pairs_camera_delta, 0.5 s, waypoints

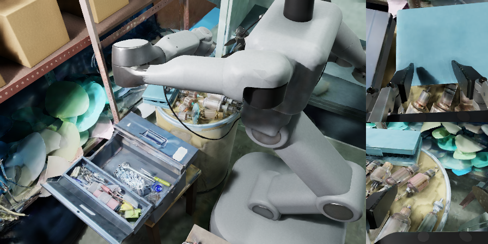R 187 -330 1342, -79 23 56, 23 -75 63, 100. L -64 -148 1252, -40 49 78, 33 -71 62, 51. Camera 1109, 0 -66 -75

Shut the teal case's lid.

L: position x=+5 y=+21 z=+18 rotation rx=-0.2 ry=-0.1 rz=+0.3 grip=-1
